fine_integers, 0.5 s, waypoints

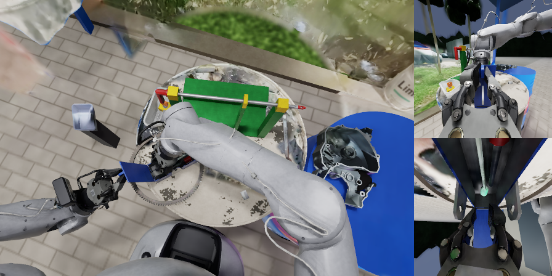R 308 185 62, -35 36 -87, -71 -71 -1, 26. L 250 233 182, 61 -62 49, -71 -70 0, 6. Camera 233 -4 805, 27 8 -96, 28 -96 0
30790,18493,6199,-26336,10925,7012,2593,25032,23331,18197,12199,-5042,20774,615

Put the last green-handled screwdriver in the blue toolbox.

30730,18381,12946,-26337,10937,7070,2530,25079,23336,18223,12254,-5052,20753,0
